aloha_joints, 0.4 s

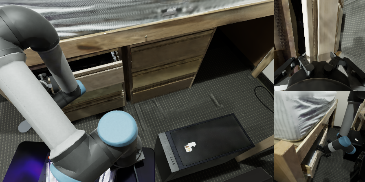R joints -155 -34 122 -217 -106 109, 511 308 694, 67 0 -75, -75 0 -67, 85. Camera -214 5 1514, 53 -17 -83, -31 -95 -1
[-2.707, -0.599, 2.132, -3.786, -1.855, 1.903, 1.00]

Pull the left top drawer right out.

[-2.666, -0.830, 2.308, -3.464, -1.777, 2.002, 0.89]
